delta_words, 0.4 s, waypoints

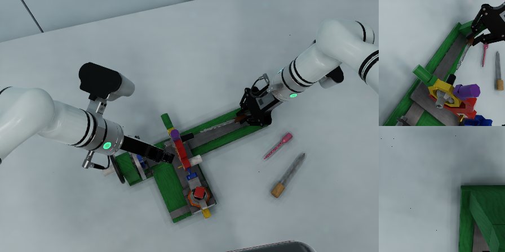R 120 996 303, -44 89 -13, 37 4 -93, 13. L -52 879 192, 55 83 -2, 75 -51 -43, 25. Camera 1063, 0 96 27, 100 0 0

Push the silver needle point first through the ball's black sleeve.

R left 12 near 4 tipaway 0 close 13 L right 0 close 1
